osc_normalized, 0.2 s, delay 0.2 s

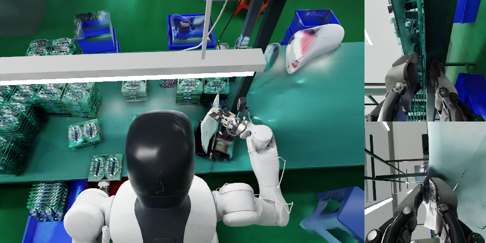R 429 -220 377, 69 71 -10, -7 -7 -100, 8. L 226 360 0, 100 -1 0, 0 0 -100, 14. Camera -111 -48 1216, 50 -3 -87, -5 -100 0

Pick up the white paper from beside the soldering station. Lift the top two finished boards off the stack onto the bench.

[0.093, 0.319, -0.032, 0.000, 0.000, 0.000, 1.00, 0.000, 0.000, 0.000, 0.000, 0.000, 0.000, 0.77]
